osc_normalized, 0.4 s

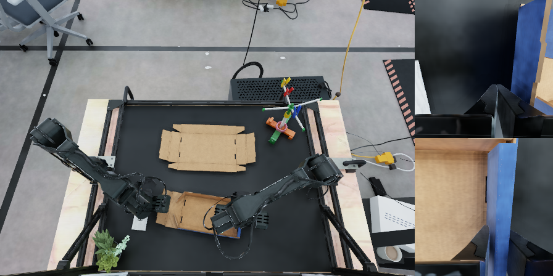R -178 -104 34, -1 -8 -100, -15 -99 8, 9. L -135 205 36, -5 -49 -87, -11 -86 49, 0. Camera -294 19 1025, 42 0 -91, 1 -100 0

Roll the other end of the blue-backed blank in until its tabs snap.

[0.000, -0.002, -0.001, -0.003, 0.000, 0.000, 1.00, -0.014, -0.121, 0.012, -0.008, 0.000, -0.006, 0.62]
